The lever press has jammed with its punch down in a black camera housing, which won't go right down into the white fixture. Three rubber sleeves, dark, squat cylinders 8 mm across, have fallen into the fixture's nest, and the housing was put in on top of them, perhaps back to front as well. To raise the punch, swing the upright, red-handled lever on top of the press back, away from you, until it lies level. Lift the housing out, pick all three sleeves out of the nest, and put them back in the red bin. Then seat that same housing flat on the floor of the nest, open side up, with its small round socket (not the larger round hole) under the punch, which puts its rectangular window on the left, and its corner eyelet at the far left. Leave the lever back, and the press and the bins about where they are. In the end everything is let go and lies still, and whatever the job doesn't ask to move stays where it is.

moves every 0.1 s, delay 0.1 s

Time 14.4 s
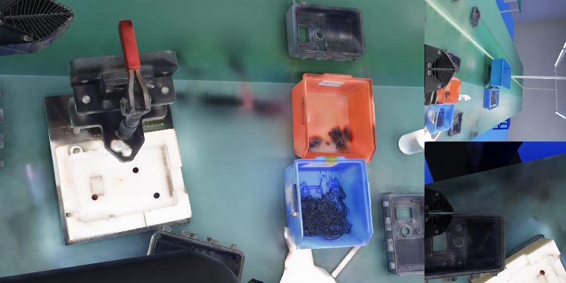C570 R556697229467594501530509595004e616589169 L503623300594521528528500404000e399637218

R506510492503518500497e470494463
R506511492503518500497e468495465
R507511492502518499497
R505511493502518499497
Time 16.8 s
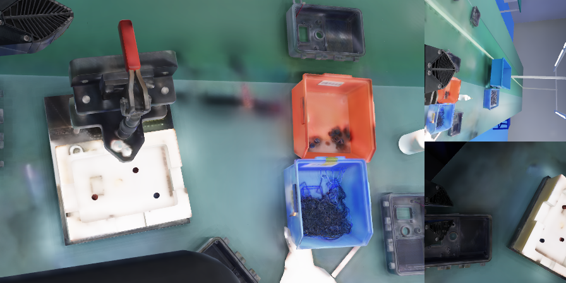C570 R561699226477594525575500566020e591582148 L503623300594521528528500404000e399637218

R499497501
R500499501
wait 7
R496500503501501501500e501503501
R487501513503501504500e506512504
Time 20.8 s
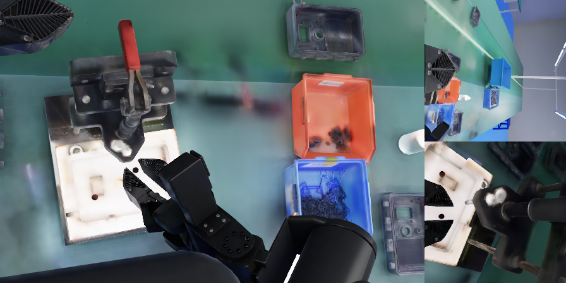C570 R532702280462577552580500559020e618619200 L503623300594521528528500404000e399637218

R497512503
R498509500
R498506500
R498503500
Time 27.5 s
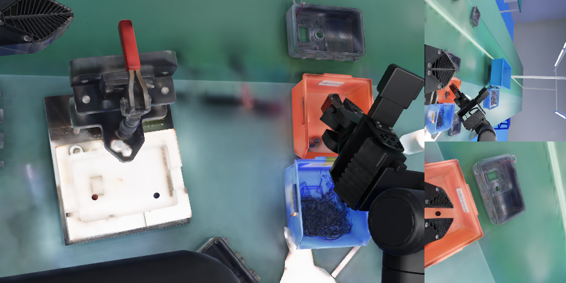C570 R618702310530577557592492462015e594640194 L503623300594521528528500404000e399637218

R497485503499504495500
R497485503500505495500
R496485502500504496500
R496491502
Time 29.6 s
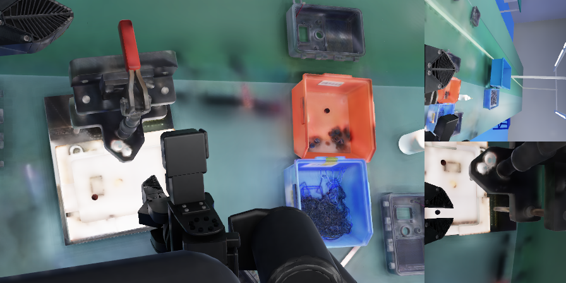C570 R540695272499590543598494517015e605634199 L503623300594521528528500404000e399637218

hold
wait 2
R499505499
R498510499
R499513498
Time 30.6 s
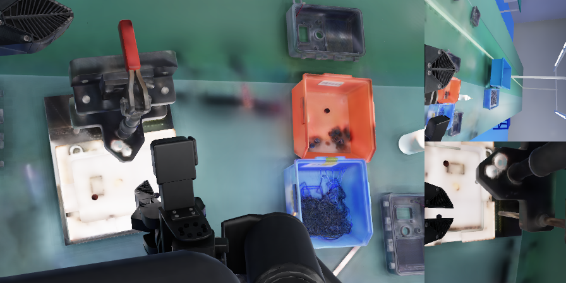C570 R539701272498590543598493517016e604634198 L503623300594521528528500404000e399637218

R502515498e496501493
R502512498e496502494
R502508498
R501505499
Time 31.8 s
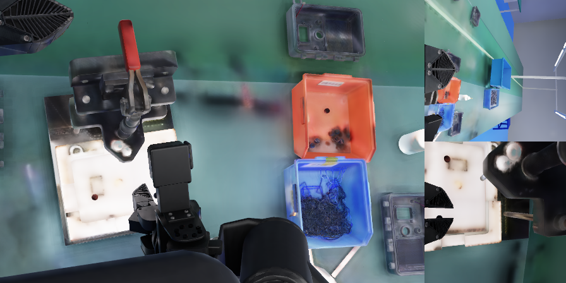C570 R539706272498590543598494517016e603635196 L503623300594521528528500404000e399637218

R500501500500501500484
R500501499500500500490
R500501500500500500495
R500495500500500500495
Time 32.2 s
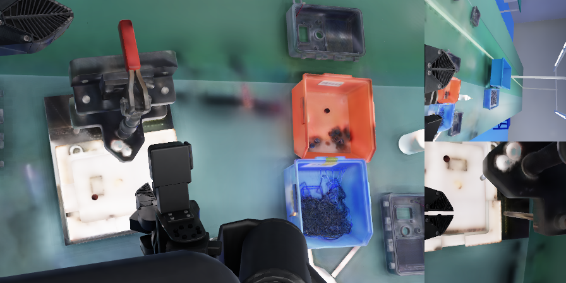C570 R539706272498590543598494516006e603635196 L503623300594521528528500404000e399637218

R500489499500500500495
R501486501
R503487503
R505488503
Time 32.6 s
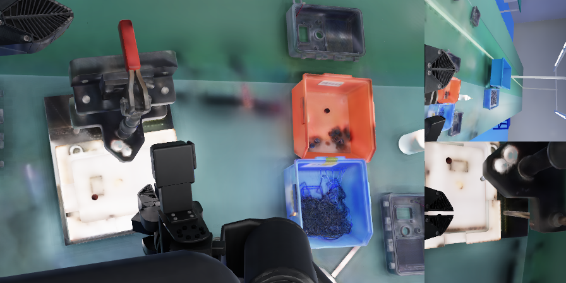C570 R540702271499591542598494517006e604634196 L503623300594521528528500404000e399637218

R504487503
R504487503e500500498
R504487503e499500498
R503487503
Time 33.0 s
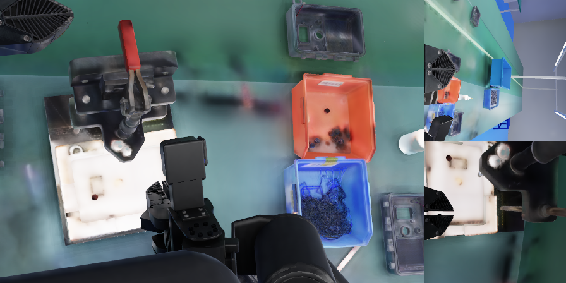C570 R542698272499591542598494517006e605633196 L503623300594521528528500404000e399637218

R503488502
R502492502
R501496502
R499497501
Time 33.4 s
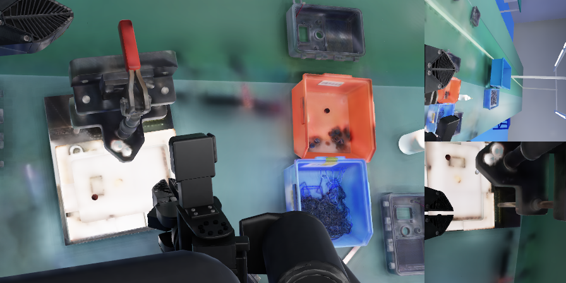C570 R543696272499590543598494516006e606632196 L503623300594521528528500404000e399637218

R499498501
R499498501
R499498501
R499498501
hold
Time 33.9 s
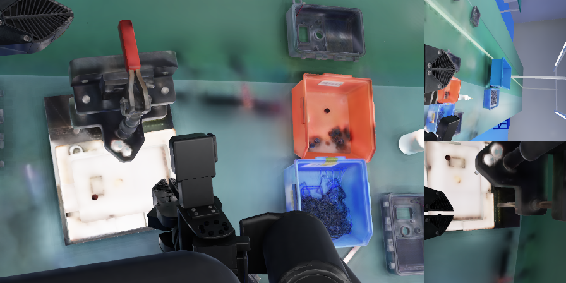C570 R543695272499590543598494517006e606632196 L503623300594521528528500404000e399637218

R504501505500499499495e501500503
R518506518501498497495e504499509
R539512536502497494495e509496516
R561513550502497491495e513493523
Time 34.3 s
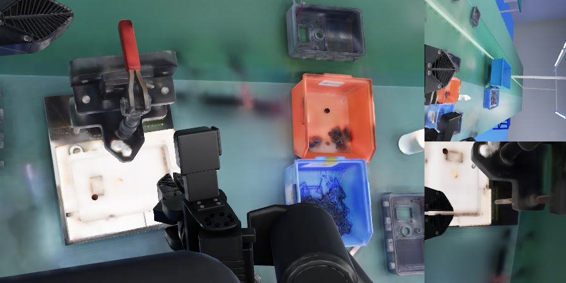C570 R547697276499590543598492520006e607632198 L503623300594521528528500404000e399637218

R578507560501499489495e516490528
R591498564500501490495e517487530
R596486561499503492495e517484529
R597474553499506494495e517482526
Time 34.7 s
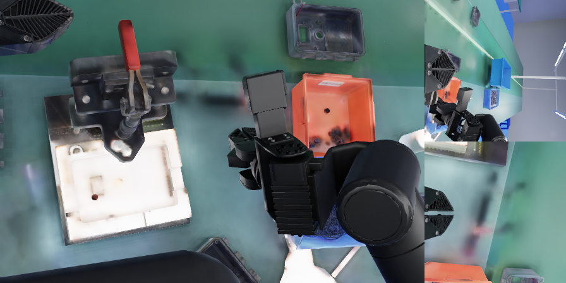C570 R583699298510591541595480523006e614626209 L503623300594521528528500404000e399637218

R587467543499508498495e515482523
R573465531499508500495e512483519
R554469520499507501495e509487514
R532479512500505502495e505491509
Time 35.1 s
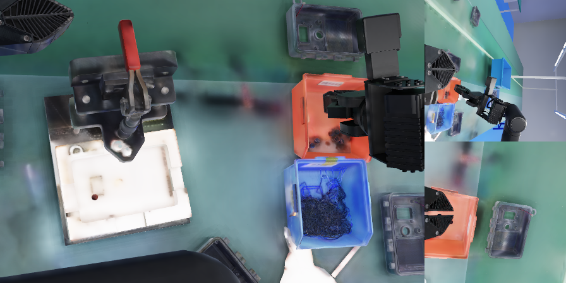C570 R613687310514592537597479514006e620621216 L503623300594521528528500404000e399637218

R512491506e502497504
R504498501
hold
hold
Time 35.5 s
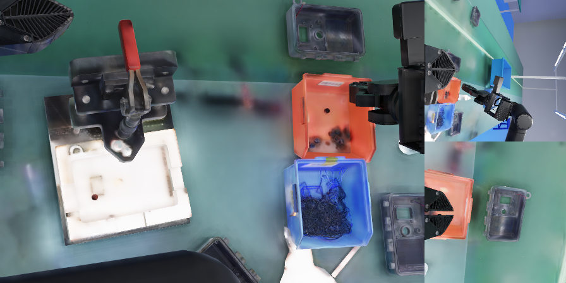C570 R616685311513592537597481512006e621619217 L503623300594521528528500404000e399637218

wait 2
R500506500
R500512500
R499516499e508487498
R500516498e511482499
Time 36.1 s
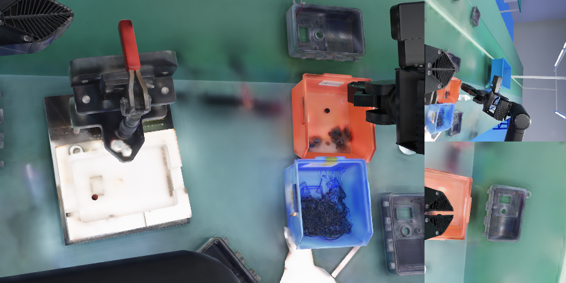C570 R616687312513592538597481512006e621619217 L503623300594521528528500404000e399637218

R502516496
R500517496
R500516498
R500515498e505492502
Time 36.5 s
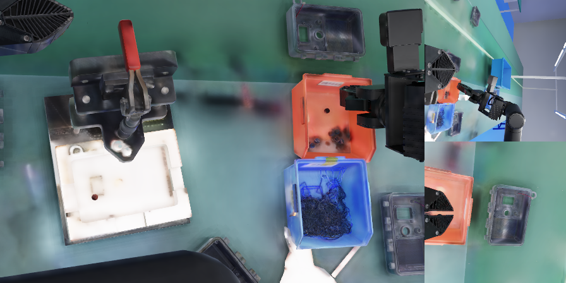C570 R616693311514592538597481512006e623615216 L503623300594521528528500404000e399637218

R499515498e505491502
R501516497
R500516497
R500515499
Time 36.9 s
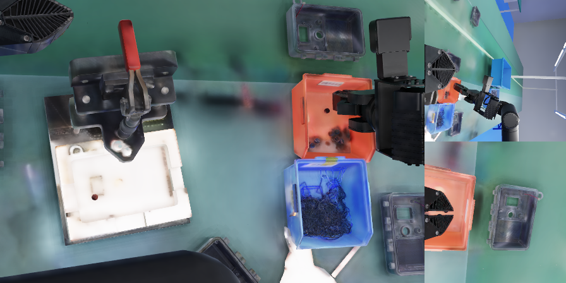C570 R616699311514592537597481512006e624613217 L503623300594521528528500404000e399637218

R499514500
R498514500
R498514500
R499514500
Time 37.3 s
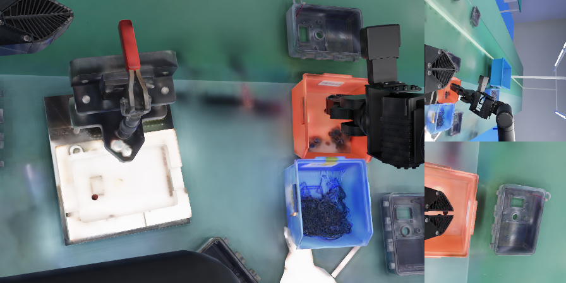C570 R616705311514592537597481512006e623615217 L503623300594521528528500404000e399637218

R499514500
R499514500
R499509500500500500514
R499504500500500500511
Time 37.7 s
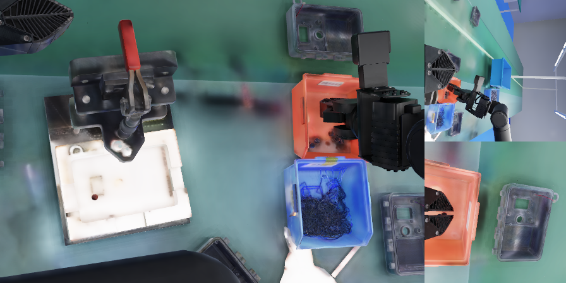C570 R616710311514592537597481512007e622616217 L503623300594521528528500404000e399637218

R499494501500500500508
R499488501
R499484502503492501500
R499485501505485502500
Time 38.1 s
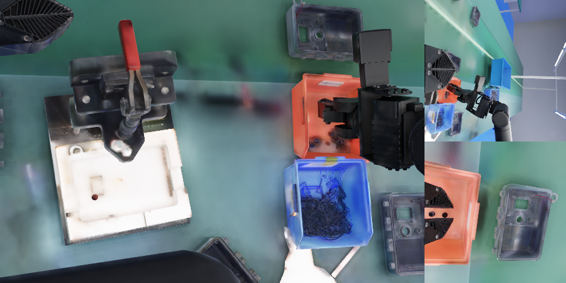C570 R616707311512592538597481514015e623614217 L503623300594521528528500404000e399637218

R502487496505482502500
R501489494504482502500
R501489492504482501500
R500489493504482502500
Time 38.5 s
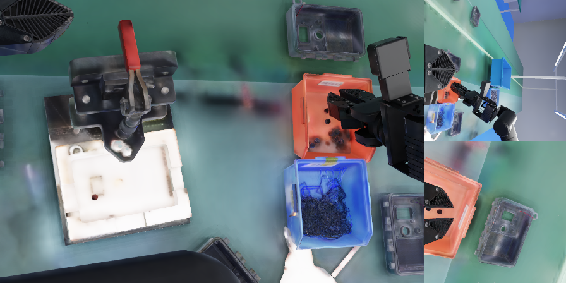C570 R615700312497588548590482539015e629601210 L503623300594521528528500404000e399637218

R501489493504483502500
R502489495504483502500
R502495495502491502500
R504500497
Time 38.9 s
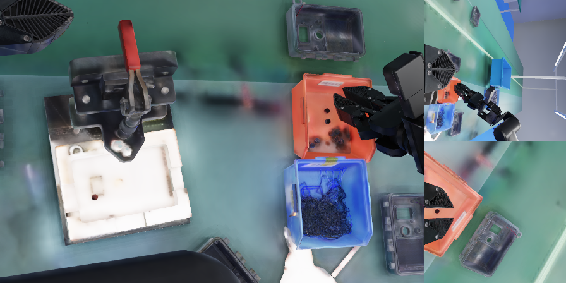C570 R615695311483585551580482557015e630597205 L503623300594521528528500404000e399637218

hold
hold
R496499500500498499500e501497502
R483497500500493498500e503489509
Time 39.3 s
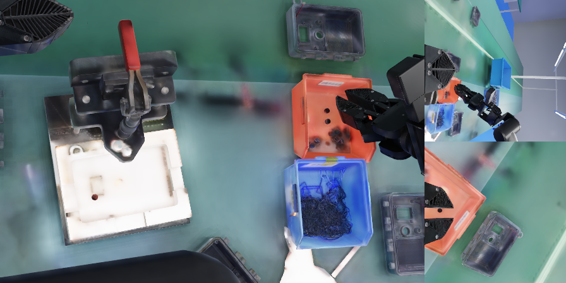C570 R615696310483585550580482557015e630595206 L503623300594521528528500404000e399637218

R462495499500485497500e506480520
R439497494498478498500e506474531
R416502482496473500500e504474541
R396507467495470504500e499479548
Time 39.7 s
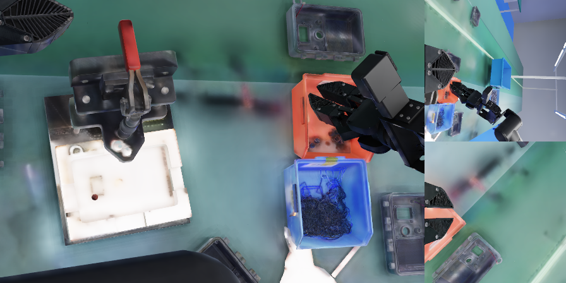C570 R593694310473586543561481577015e632588217 L503623300594521528528500404000e399637218

R382511447493469508500e494487553
R378511429491470511500e489497553
R383506418490473514500e486506549
R400499417489477514500e485511541
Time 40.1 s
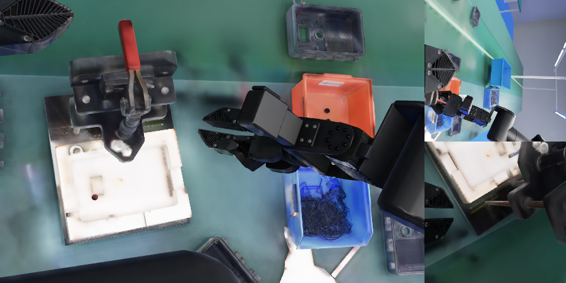C570 R545697288447582519527495596015e630585235 L503623300594521528528500404000e399637218

R424494429491483512500e486513530
R454493454494490508500e491510517
R481497479497496503500e496505507
R495499495
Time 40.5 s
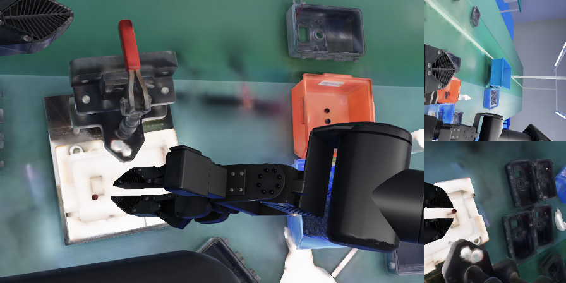C570 R524695270436577503511505599015e626588245 L503623300594521528528500404000e399637218

R499500498
R499500498
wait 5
R497503500
R494506499
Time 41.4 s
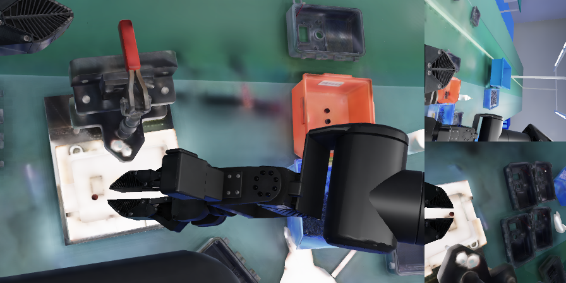C570 R523695269436576503511505599015e626589246 L503623300594521528528500404000e399637218

R493509500
R493509500
R493509500
R493509500
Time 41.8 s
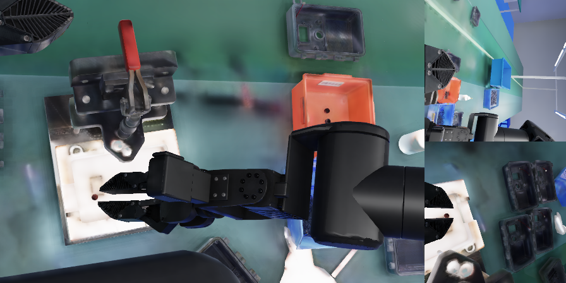C570 R519698269436576503510505599015e623591250 L503623300594521528528500404000e399637218

R493509501
R493509501
R494511500
R495514500
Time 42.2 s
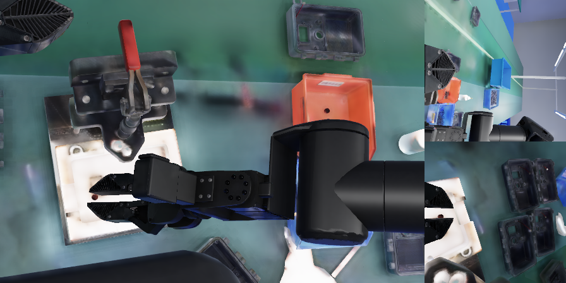C570 R516702269435576503510505599015e620593254 L503623300594521528528500404000e399637218

R498511500
R500507501
R501504502
R501503502
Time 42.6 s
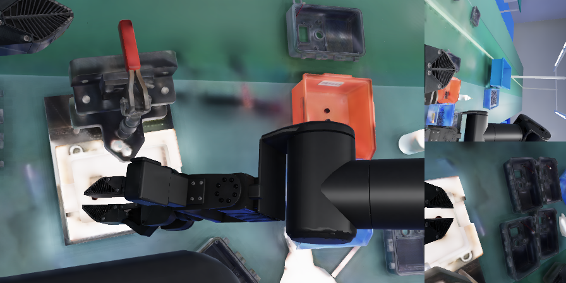C570 R515705268436576502510506599015e619595256 L503623300594521528528500404000e399637218

R501502502
R501501502
R501501502
R501501502
R500501502
hold
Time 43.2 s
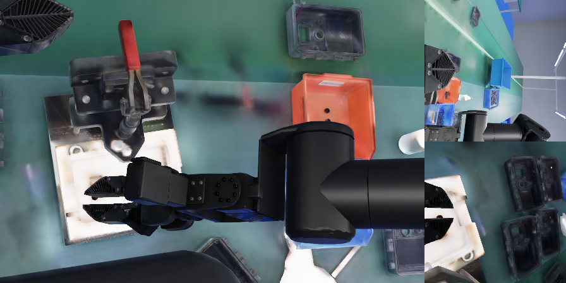C570 R516705268436577503511505599015e618596256 L503623300594521528528500404000e399637218

R500500501500500500484
R500500500500500500484
R500500500500500500491
R500500500500500500495
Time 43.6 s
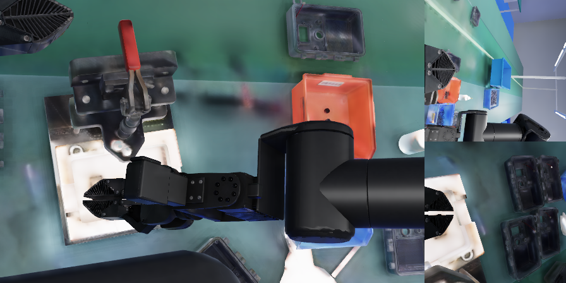C570 R516705269436577503510505599006e618595256 L503623300594521528528500404000e399637218

R500495500500500500495
R500489500500500500495
R502486500
R505487500
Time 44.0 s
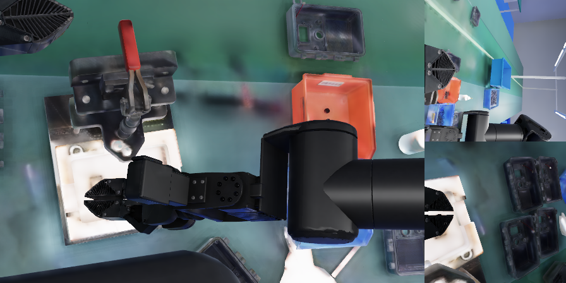C570 R516703268436577503511505599006e619594255 L503623300594521528528500404000e399637218

R508490500
R510492499
R510494498
R508495498
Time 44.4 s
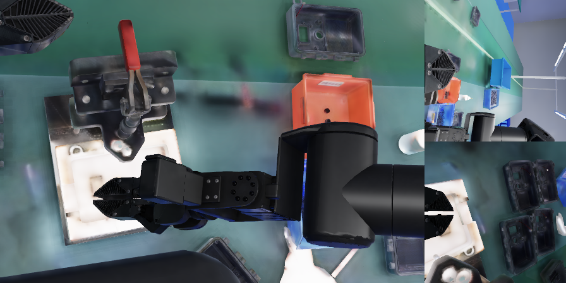C570 R520699268436577503511505599006e623591251 L503623300594521528528500404000e399637218

R506496498
R503497499
R503497499
R503497499
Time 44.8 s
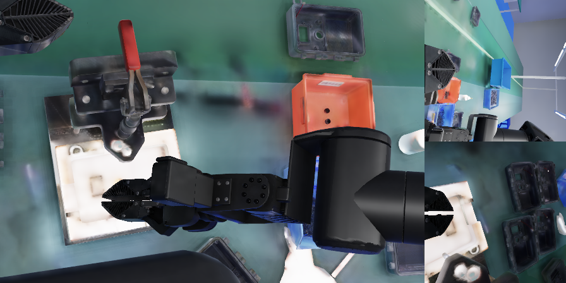C570 R522698268436576503511505599006e624590248 L503623300594521528528500404000e399637218

R504497499
R504497498
R504497498
R502498499
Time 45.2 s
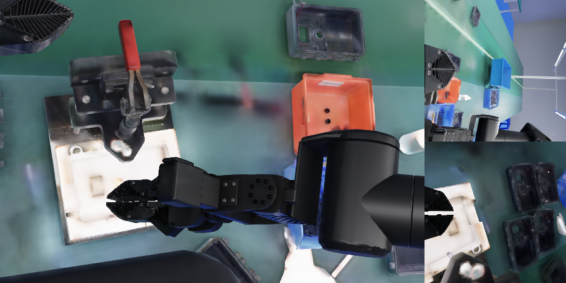C570 R523698267436577503511505599006e625590246 L503623300594521528528500404000e399637218

hold
hold
hold
R502499504501499500495e501498499
R511500517504499500495e502495497
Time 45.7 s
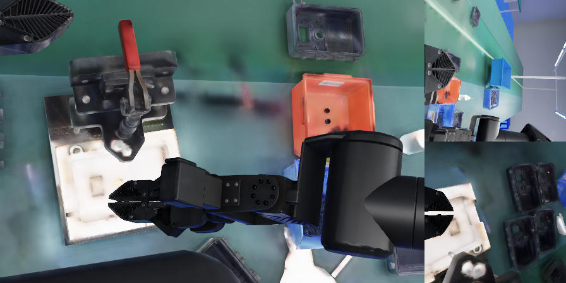C570 R524697267436576503510505599006e626588245 L503623300594521528528500404000e399637218

R524500536509498498495e504491494
R538500552513496496495e506488491
R549497561515494495495e507487489
R561495564516493493495e507487486
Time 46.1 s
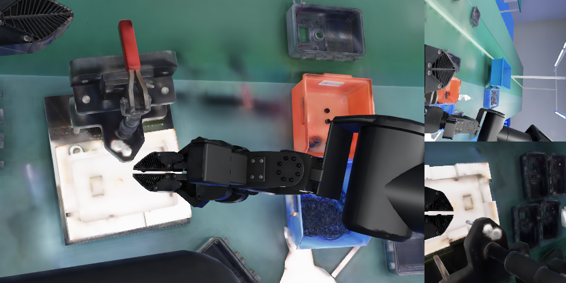C570 R534697281438578509504492600006e627586243 L503623300594521528528500404000e399637218

R571493561516492491495e508489483
R578492554515491488495e508492481
R583493543512491486495e507496480
R585495532509491485495e506500481
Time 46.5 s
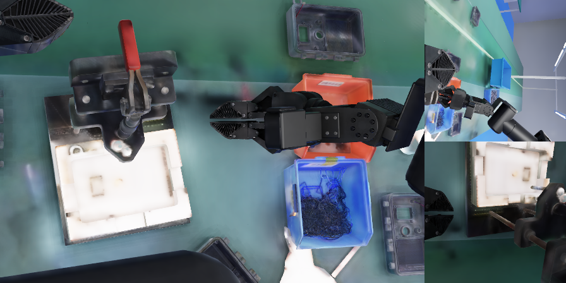C570 R568694302450585516483472595006e630582235 L503623300594521528528500404000e399637218

R584498521506491484495e505503482
R579500510503492485495e503505485
R570502503501494486495e502507488
R559505496499496488495e502508490
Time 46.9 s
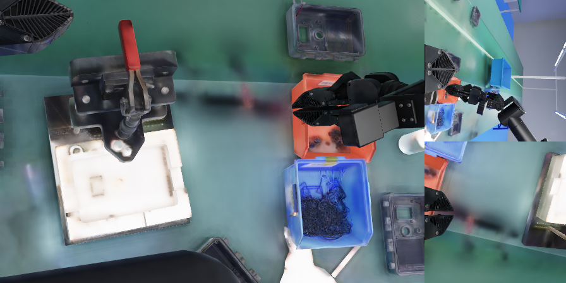C570 R600695304468594514465475590006e631583229 L503623300594521528528500404000e399637218

R542503496499497491495e501509492
R525500501500498495495e500507495
R509498504e500503499
R502499503
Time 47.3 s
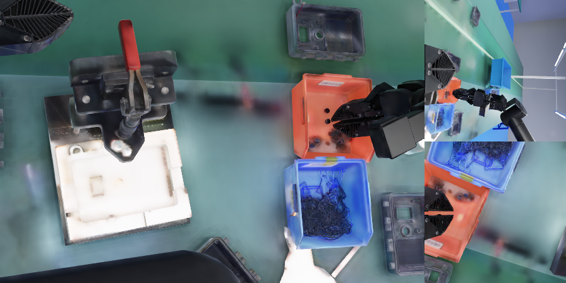C570 R611696302475596511460480589006e632585227 L503623300594521528528500404000e399637218

hold
hold
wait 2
R501505501
R501511500
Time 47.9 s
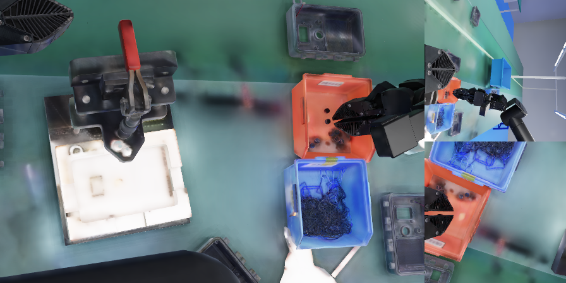C570 R610696304474596513461477589006e631583230 L503623300594521528528500404000e399637218

R505516495
R504519491497499498495
R503518493
R502516496
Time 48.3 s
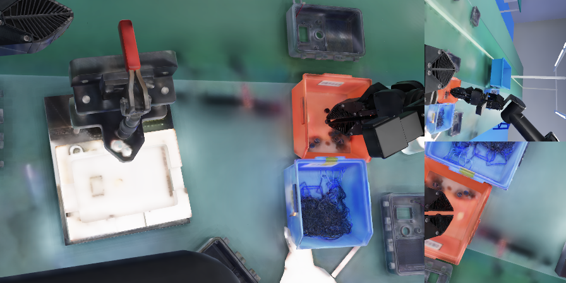C570 R611702303475596512460479589006e629577240 L503623300594521528528500404000e399637218

R502516496
R501516497
R501516497
R501516497
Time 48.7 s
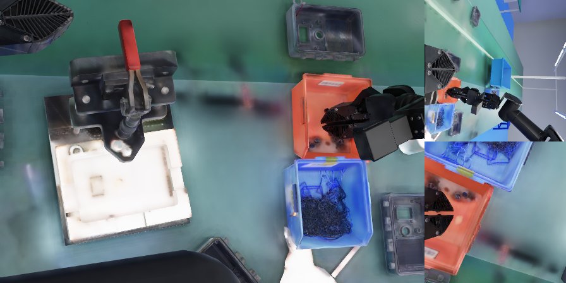C570 R611707303475596512460479589006e626577246 L503623300594521528528500404000e399637218

R501510497499500500516
R500505497499500500516
R500495499500500500513
R500489500500500500505
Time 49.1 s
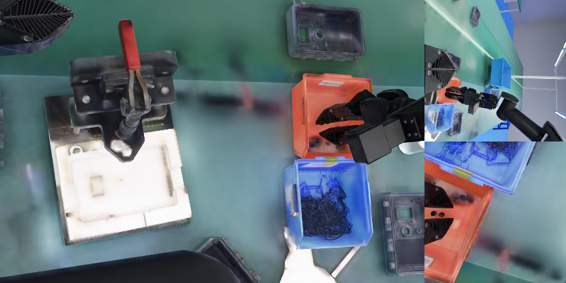C570 R611709302476596511459480589020e626578248 L503623300594521528528500404000e399637218

R499485501500502501500
R499485502500504502500
R499485502500505503500
R499485502500504504500
